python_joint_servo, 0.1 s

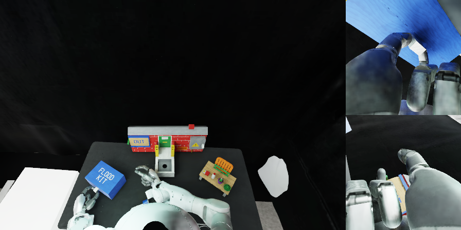R joints 50 -14 6 76 -16 -24 18, 436 171 146, 13 96 27, -70 -10 71, 36, tips -54 -68 200, -51 -114 199, -26 -72 102, -8 -80 92, 10 -88 83. L joints -30 -50 87 94 -66 -42 20, 339 420 61, 80 -44 -40, 48 88 0, 21, tips -43 82 191, -43 112 191, -23 77 100, -6 82 91, 13 89 80. Camera -47 -36 1183, 68 -1 -73, 2 -100 3
right.servo_j([0.870, -0.250, 0.099, 1.334, -0.279, -0.414, 0.310])
right.gripper.move(0.036)
right.move_thumb(-0.054, -0.068, 0.200)
right.move_index(-0.051, -0.114, 0.199)
right.move_middle(-0.026, -0.072, 0.102)
right.move_ring(-0.008, -0.080, 0.092)
right.move_little(0.010, -0.088, 0.083)
left.servo_j([-0.523, -0.866, 1.522, 1.643, -1.146, -0.726, 0.343])
left.gripper.move(0.021)
left.move_thumb(-0.043, 0.082, 0.191)
left.move_index(-0.043, 0.112, 0.191)
left.move_middle(-0.023, 0.077, 0.100)
left.move_ring(-0.006, 0.082, 0.091)
left.move_little(0.013, 0.089, 0.080)

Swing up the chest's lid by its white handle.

right.gripper.move(0.038)
right.move_thumb(-0.054, -0.069, 0.200)
left.gripper.move(0.013)
left.move_ring(-0.006, 0.082, 0.090)
